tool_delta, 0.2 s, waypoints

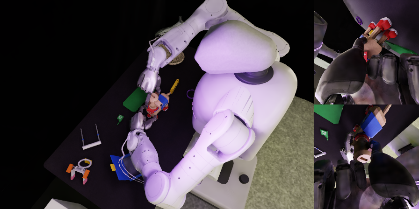R -27 852 549, -2 100 -2, 68 3 74, 69, tips -58 -55 202, -57 -141 202, -26 -77 96, -5 -81 91, 14 -87 80. L -34 973 515, 59 49 64, -74 0 68, 55, tips -48 64 200, -49 131 199, -22 72 103, -2 75 100, 16 82 87. Camera 1045, 0 86 51, 100 0 0

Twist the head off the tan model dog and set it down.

R499508498500500502484i500501500m500500500 L500500500500500500484t500499500i500500500
